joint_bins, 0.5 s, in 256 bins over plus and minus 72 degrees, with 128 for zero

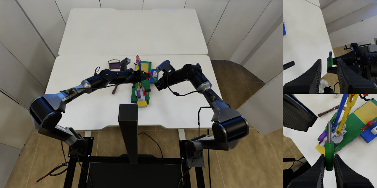R joints 20 79 -66 29 58 -38, 272 -102 266, 25 54 -81, 78 -61 -17, 13. L joints -42 84 -63 -63 23 10, 287 -37 302, 39 -82 -43, -24 -54 81, 24. Camera -198 -17 968, 50 0 -87, 3 -100 2

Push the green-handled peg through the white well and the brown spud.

128 128 128 128 128 128 1 126 133 125 126 125 131 61
